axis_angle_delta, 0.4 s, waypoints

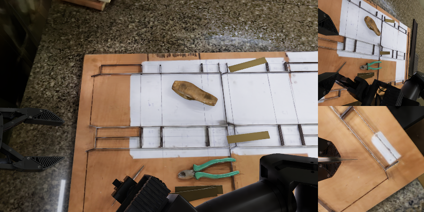R 204 105 41, 13 29 -95, 50 81 31, 7. L 276 225 248, 20 -74 -64, -97 -26 0, 72. Camera 170 6 776, 37 5 -93, 12 -99 0

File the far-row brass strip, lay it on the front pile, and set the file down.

right position: 0.1 0.4 -0.8; rotation: -0.53 -0.70 0.47 2.1; gripper: 0.0
left position: 0.0 0.0 0.0; gripper: 7.2
